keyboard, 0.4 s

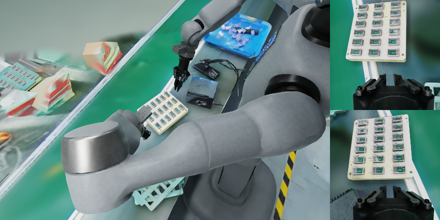R 60 854 686, -21 90 -37, -66 14 73, 15. L -83 846 439, 16 90 41, 71 18 -68, 17. Camera 904, 0 84 55, 100 0 0

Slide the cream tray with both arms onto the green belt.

L> a5 f5 w24 i2 e2 j1 x1
